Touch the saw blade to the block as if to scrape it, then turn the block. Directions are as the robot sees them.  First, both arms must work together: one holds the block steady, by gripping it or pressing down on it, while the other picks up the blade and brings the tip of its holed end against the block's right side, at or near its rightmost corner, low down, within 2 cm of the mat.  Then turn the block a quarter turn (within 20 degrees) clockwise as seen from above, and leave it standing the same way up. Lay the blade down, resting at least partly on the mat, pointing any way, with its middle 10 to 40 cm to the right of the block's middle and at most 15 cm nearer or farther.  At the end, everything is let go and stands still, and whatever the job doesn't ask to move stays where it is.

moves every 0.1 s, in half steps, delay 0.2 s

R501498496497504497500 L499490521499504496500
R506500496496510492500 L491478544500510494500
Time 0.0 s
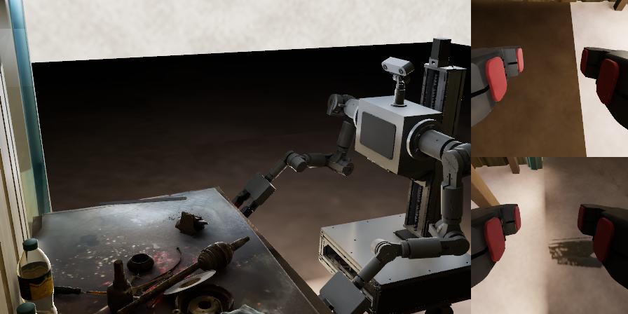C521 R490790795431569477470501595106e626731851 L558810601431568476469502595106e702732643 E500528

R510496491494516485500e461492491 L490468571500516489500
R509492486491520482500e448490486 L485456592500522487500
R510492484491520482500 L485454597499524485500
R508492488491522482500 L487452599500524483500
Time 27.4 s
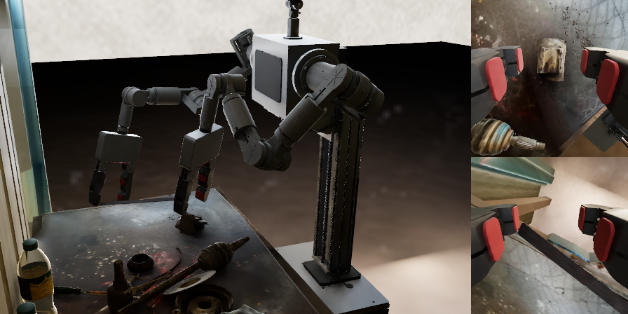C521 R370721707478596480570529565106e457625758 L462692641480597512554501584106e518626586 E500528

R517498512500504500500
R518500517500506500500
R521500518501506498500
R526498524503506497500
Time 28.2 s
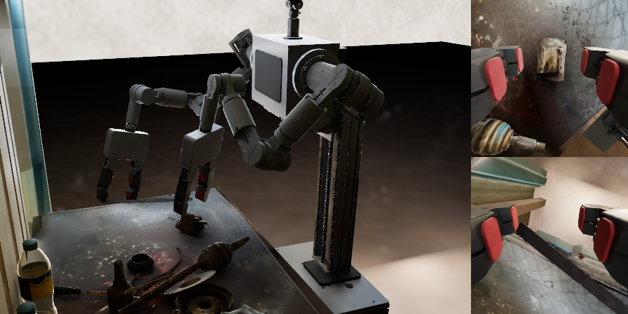C521 R378720714479596483576527560106e462631762 L462692641480597512554501584106e518626586 E500528

R529496538504510493500
R527496537504510493500
R527496537504510495500
R527496537504508495500
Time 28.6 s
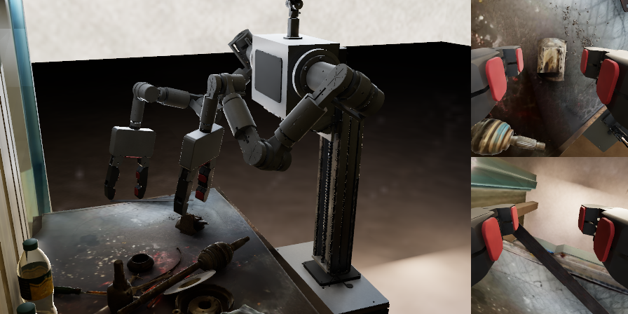C521 R384720721482598488581522555106e463634764 L462692641480597512554501584106e518626586 E500528

R529498539504508493500
R527496537504510493500
R527496537504510493500
R528496535503510497500
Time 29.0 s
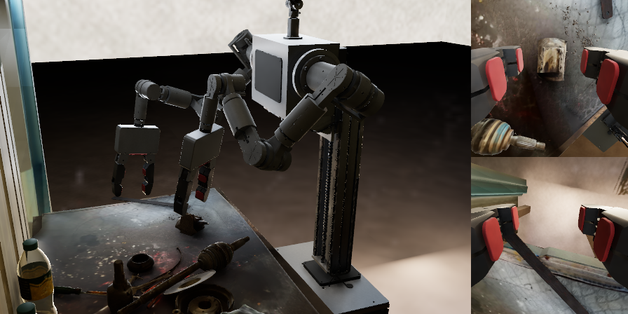C521 R390719729486599492585516550106e465635766 L462692641480597512554501584106e518626585 E500528

R531496534501510498500
R531498532501510498500
R529500531501508498500
R526500524500506500500
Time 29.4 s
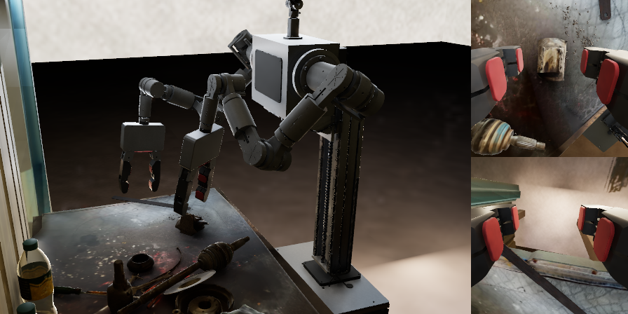C521 R396719736488599494589513544106e467638769 L462692641480597512554501584106e518626585 E500528

R523500520500506500500
R513500511
R502500505
hold
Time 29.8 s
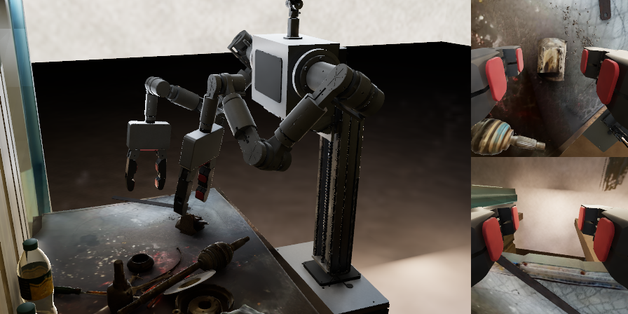C521 R402719742489599495591512540106e471641771 L462692641480597512554501584106e518626585 E500528

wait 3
R474502489499494502500
R448502480498488506500
R435502474496482507500
R426500470496480507500
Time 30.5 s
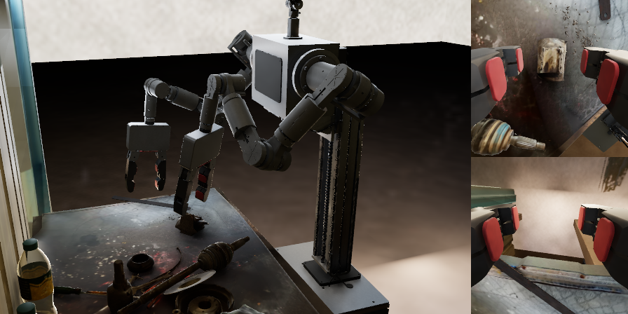C521 R397720740488599494589514543106e469639771 L462692641480597512554501584106e518626586 E500528

R427502473498480506500
R424500470496480507500
R440500460496480507500
R456500451496478507500
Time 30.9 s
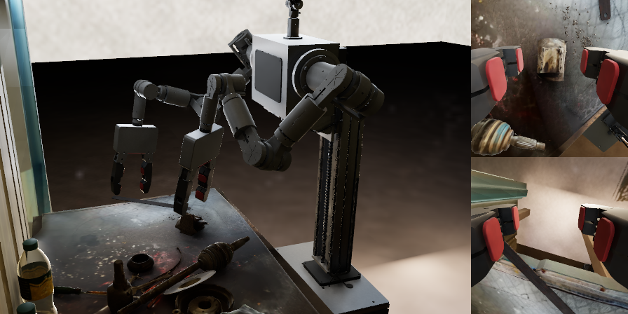C521 R384721735485598490582518554106e463634770 L462692641480597512554501584106e518626586 E500528

R469500449496476505500
R484502448497478503500
R504498457499482502500
R522496467501484498500
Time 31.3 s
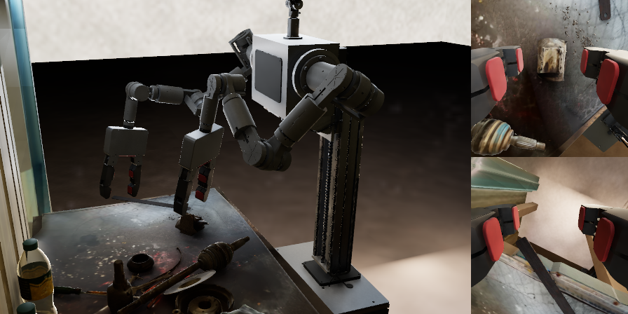C521 R375722726483597485571523566106e458628767 L462692641480597512554501584106e518626586 E500528

R531498490503490497500
R535498508503494497500
R535500516504494495500
R531498521506494496500
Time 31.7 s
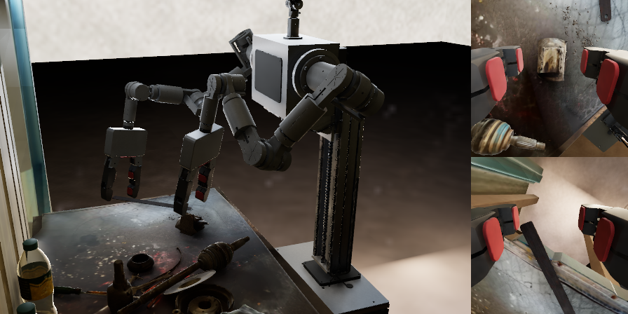C521 R379720720485597484564522574106e458628765 L462692641480597512554501584106e518626585 E500528

R533496520506494496500
R538496519506494496500
R542496521506502496500
R544496519506508496500
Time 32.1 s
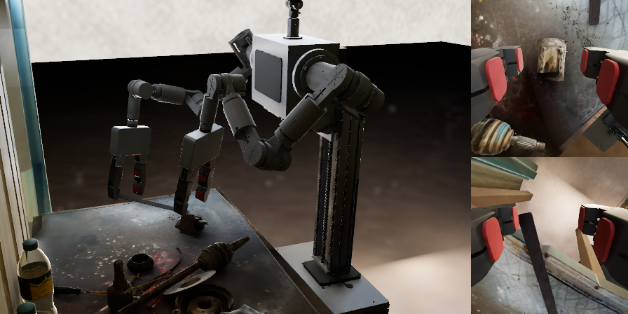C521 R387719724489599487561517577106e460630766 L462692641480597512554501584106e518626585 E500528

R545496516506516494500
R545496511506524494500
R540498505506526496500
R539496503504526495500
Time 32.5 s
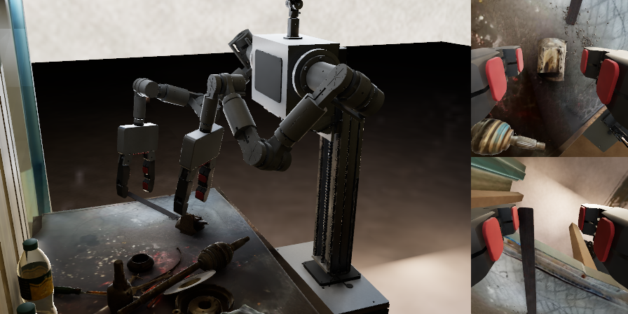C521 R395719728491599492569512571106e462633766 L462692641480597512554501584106e518626585 E500528

R540496501504526495500
R538498500504526495500
R539500497503526497500
R538498494501528498500
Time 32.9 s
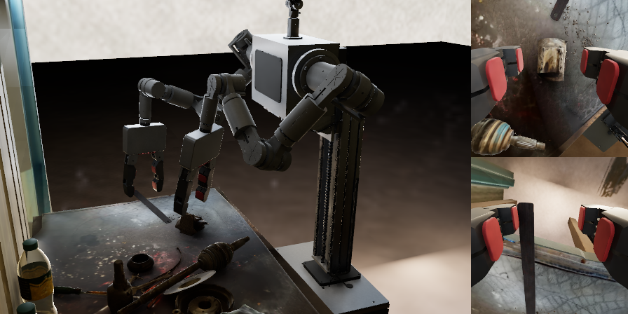C521 R403718729494600496582507557106e466636763 L462692641480597512554501584106e518626585 E500528

R534498493500526500500
R532500494500522500500
R516500497500512500500
R504500499
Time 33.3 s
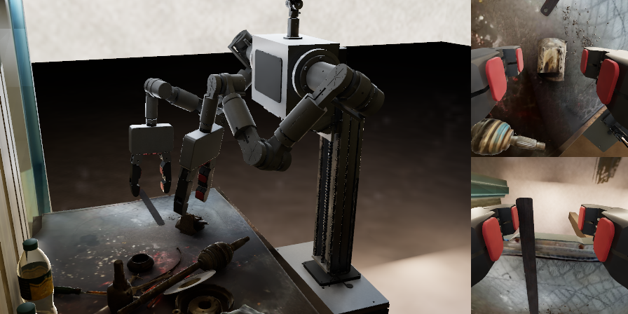C521 R411718727494600498592506540106e470639760 L462692641480597512554501584106e518626585 E500528

hold
hold
R494502498 L503508497499502496500
R489504494501500496500 L504518493497502490500
R481504487502502494500 L505536498494502492500
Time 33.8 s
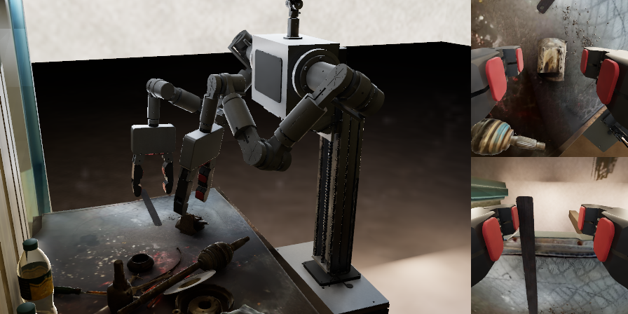C521 R412718727494600498593506537106e471639759 L462692641481597512554500584106e518626586 E500528

R475504485502502494500 L503552497496500494500
R476504483502502494500 L502554501
R478502484 L500554500e513516487
R485502488e481480500 L500546500
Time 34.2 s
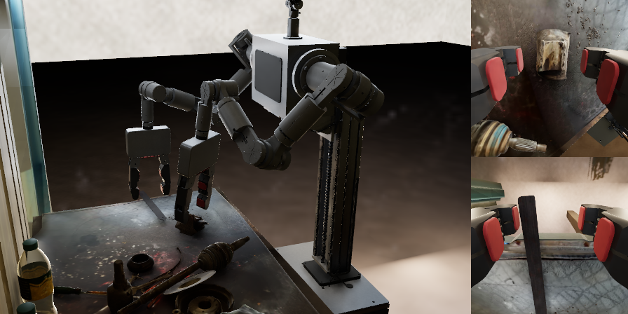C521 R409720726499600500594501535106e467635757 L463700640486599510555500584106e518626586 E500528

R487502489e484484505 L500536500
R491504489 L500528500
R491504490 L500524500
R492502491 L500516500
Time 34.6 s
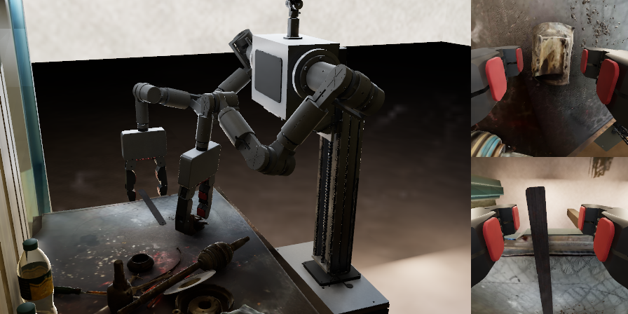C521 R406721722500600500593500536106e463631755 L463709640486599510555500584106e520629584 E500528

R494500494 L500512500e511510512
R497500497 L500506500e508508513
hold
hold
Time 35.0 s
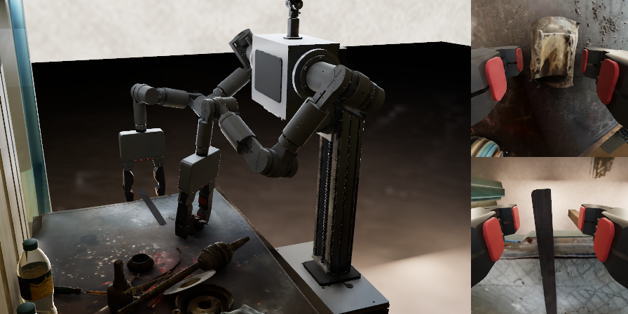C521 R404722722500600501594500535106e462630755 L463713639486599509555500584106e522631584 E500528

hold
R501498498500500500495 L500500500500500500495
R501498498500500500495 L500500500500500500495
R500500500500500500495 L500500500500500500495
R500500500500500500495 L500500500501500498495
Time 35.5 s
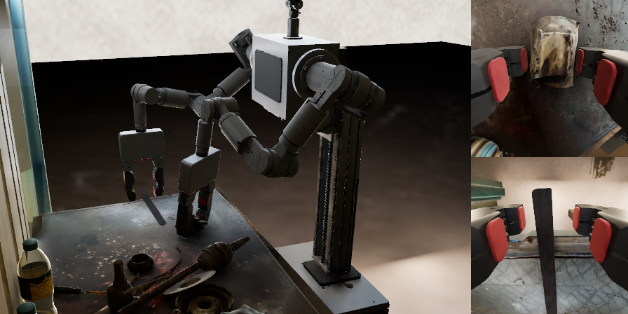C521 R404722721500600501594500535098e462630755 L463714639486599509555500584099e523631584 E500528

R500500500500500500495 L500498500500500500495
R500500500500500500495 L499498502500500500495
R500498500500500500495 L500500500500500500495
R500498500500500500495 L500500500500500500495
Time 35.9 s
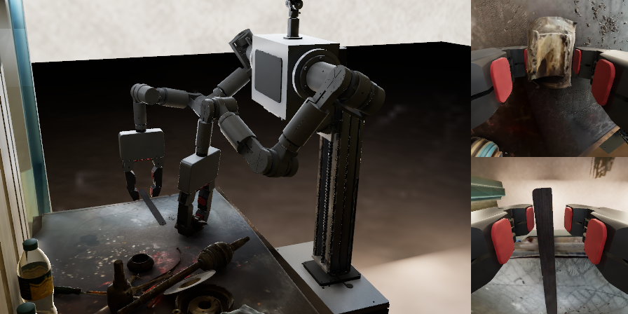C521 R404722721500600500594500535076e462630755 L463713640486599510555500584086e522631585 E500528

R502500501500500500495 L500500500500500500495
R500500500500500500495 L500498500500500500495
R500500500501500498495 L500500500500500500495
R500498500500500500495 L500500500500500500495
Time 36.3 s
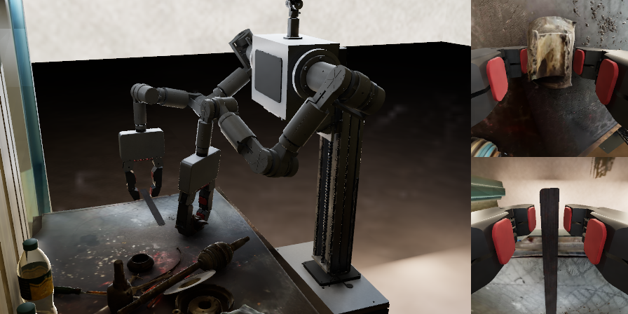C521 R404722721500600500594500535065e462630755 L463714640486599510555499584067e523631585 E500528

R500498500500500500495 L500498500500500500495
R500500500500500500495 L500500500500500500495
R500500500500500500495 L500500500500500500495
R499500502500500500495 L500498500500500500495
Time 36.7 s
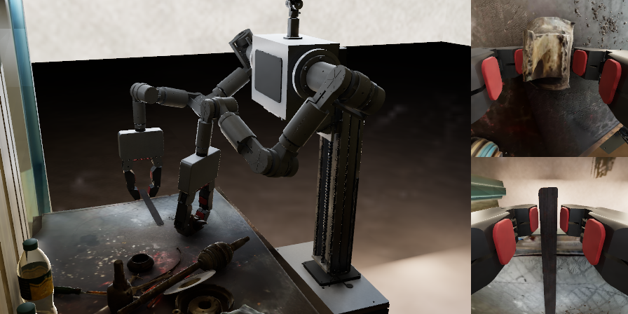C521 R404721721500600500594500535049e462629754 L463713640486599510555500584059e523631585 E500528

R500498500500500500495 L500500500500500500495
R500500500500500500495 L500500500500500500507
R500500500500500500495
R500500500500500500495
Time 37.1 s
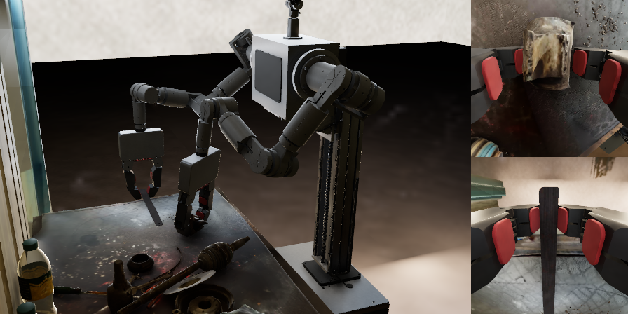C521 R404721721500600500594500535031e462629754 L463713640486599510555500584059e523631585 E500528

R500500500500500500495
R500498500500500500495
R500498500500500500495
hold
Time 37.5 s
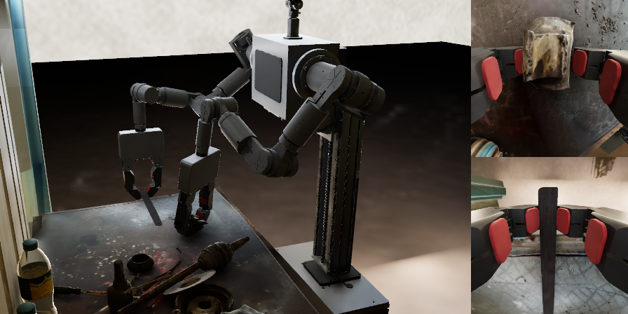C521 R404721721500600500594500535003e462629754 L463713640486599510555500584059e523631585 E500528

hold
hold
hold
hold
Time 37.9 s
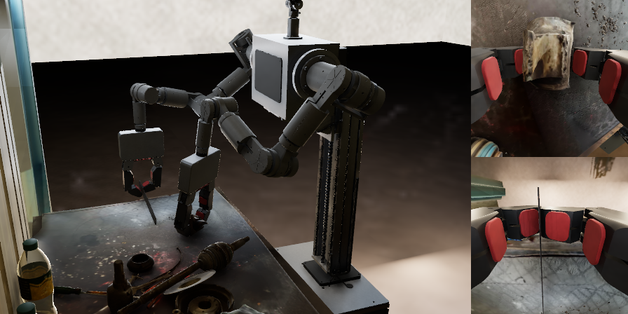C521 R404721721500600500594500535001e462629754 L463713640486599510555500584059e523631585 E500528

hold
R500500500500500500507
R499500504
R499500510
R498500518
R497502522
R498502525
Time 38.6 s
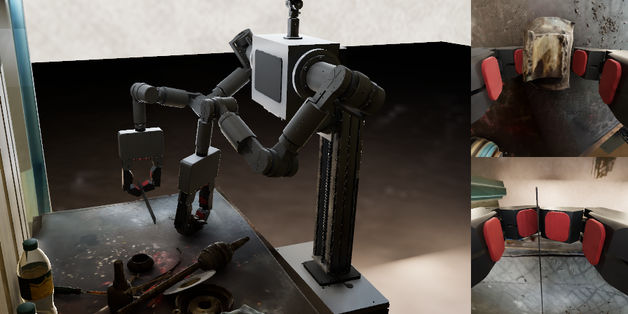C521 R403721722499600500593501536001e462629755 L463713640486599510555500584059e523631585 E500528

R498502525
R498502518
R498500512
R500500506
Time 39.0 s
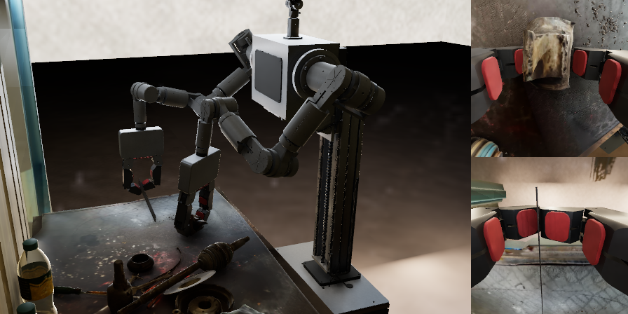C521 R403721727499600500593501536001e462631758 L463713640486599510555500584059e523631585 E500528

hold
hold
hold
R500498500500500500540
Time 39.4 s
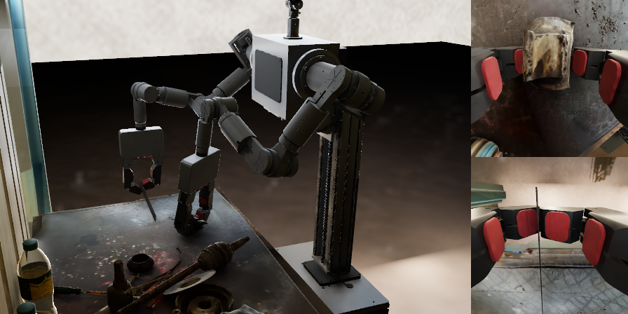C521 R403722728499600500593501536001e462631759 L463713640486599510555500584059e523631585 E500528

R500498500500500500540
R500500500500500500540
R500500500500500500540
R500498500500500500540
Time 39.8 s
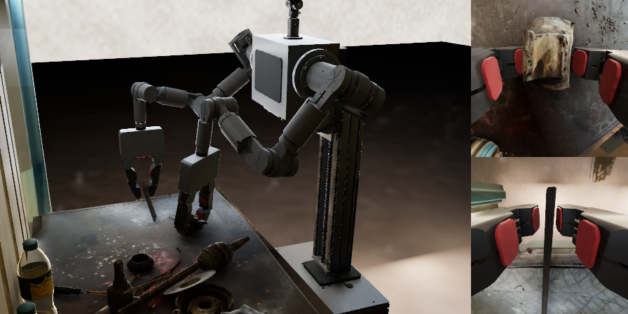C521 R403721728499600500593500536048e462631759 L463713640486599510555500584059e523631585 E500528

R499500502500500500531
R500500500500500500526
hold
hold
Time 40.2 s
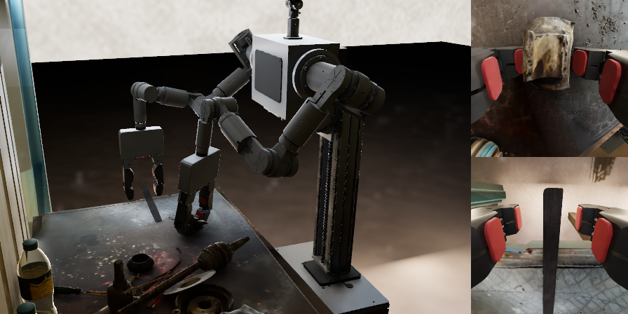C521 R403721728499600500593500536106e462631759 L463713640486599510555500584059e523631585 E500528

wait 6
R503500497
R507500492
R511498487
R515498482500502500500
R517500482
R517500482500502500500
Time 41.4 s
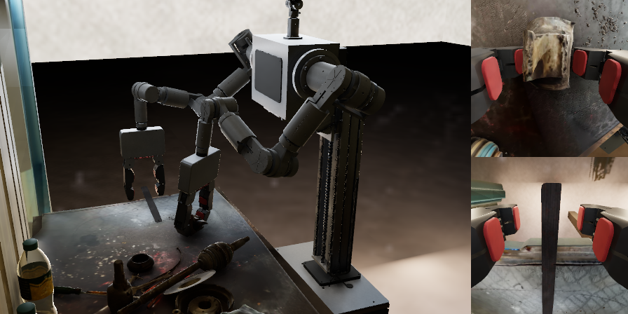C521 R404721726500600500594500535106e463631758 L463713640486599510555500584059e523631585 E500528

R513498486
R510498489
R504500495
Re496496507
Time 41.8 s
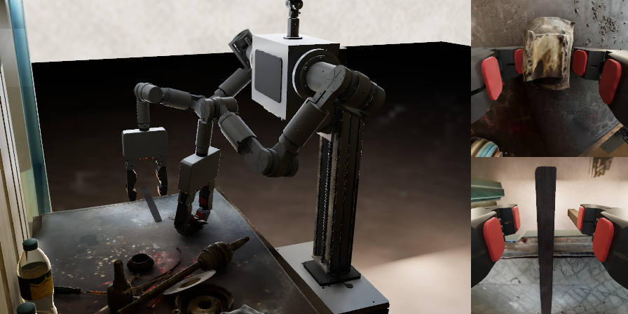C521 R407721723499600500594501534106e464632757 L463713640486599510555500584059e523631585 E500528

hold
hold
hold
hold
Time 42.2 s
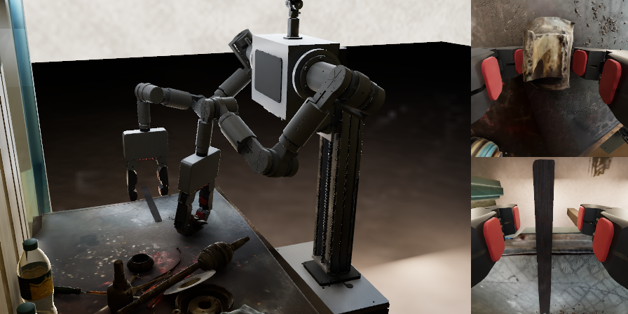C521 R408721722500600500594500534106e464632757 L463713640486599510555500584059e523631585 E500528

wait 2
R493498496498502499500
R487500494
R489498494
R496498499
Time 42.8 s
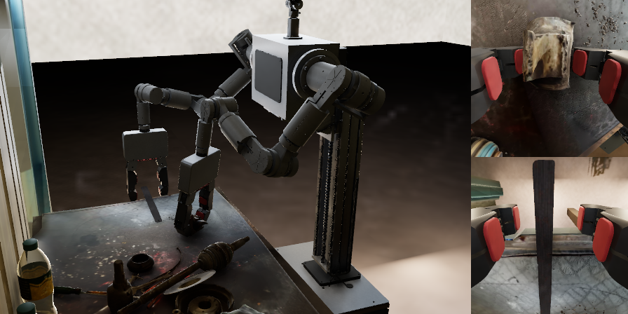C521 R408722722501600500594500533106e464632757 L463713640486599510555500584059e523631585 E500528

hold
hold
R500500500500500500495
R500500500500500500495
R500500500500500500495
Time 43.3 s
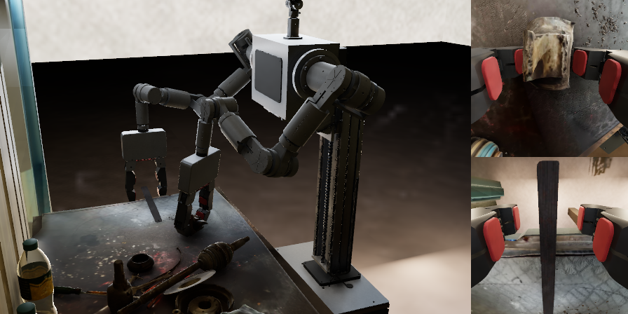C521 R407722721500600500594500533093e463631756 L463713640486599510555500584059e523631585 E500528

R500500500500500500495
R500498500500500500495
R500498500500500500495
R500500500500500500495
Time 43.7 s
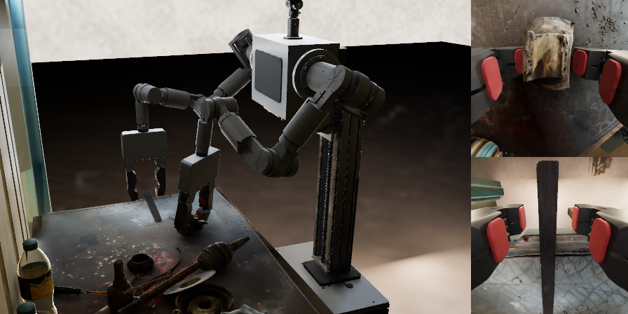C521 R407722721500600500594500533077e463631756 L463713640486599510555500584059e523631585 E500528

R500500500500500500495
R500500500500500500495
R500500500500500500495
R500498500500500500495
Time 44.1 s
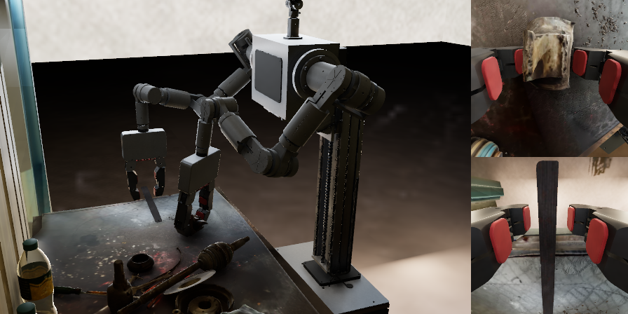C521 R407722722500600500594500533061e463631756 L463713640486599510555500584059e523631585 E500528

R500498500500500500495
R500500500500500500495
R500500500500500500495
R500500500500502500495
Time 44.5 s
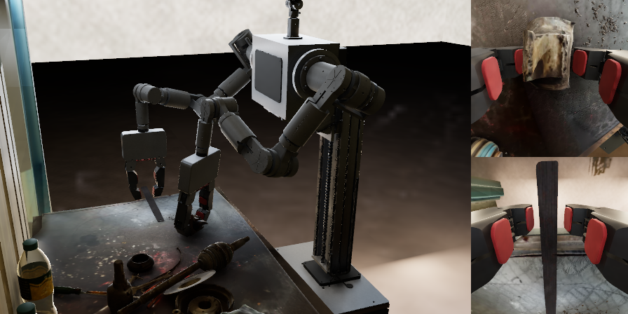C521 R407722721500600500594500533049e463631756 L463713640486599510555500584059e523631585 E500528

R500500500500500500495
R500500500500500500495
R500498500500500500495
R500498500500500500495
